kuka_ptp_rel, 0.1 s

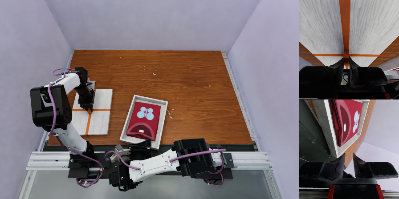R joints 102 123 87 -75 55 27, 70 15 91, 85 -6 -53, 52 -3 85, 26. L joints 7 104 67 -54 -1 7, 272 347 33, -2 0 -100, 2 -100 0, 14. Camera -118 20 844, 49 -1 -87, 0 -100 2

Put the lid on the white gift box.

R: PTP_REL {A1 -0.98, A2 -4.45, A3 -1.40, A4 -0.05, A5 -3.28, A6 -1.15}
L: GRIP(0.0)
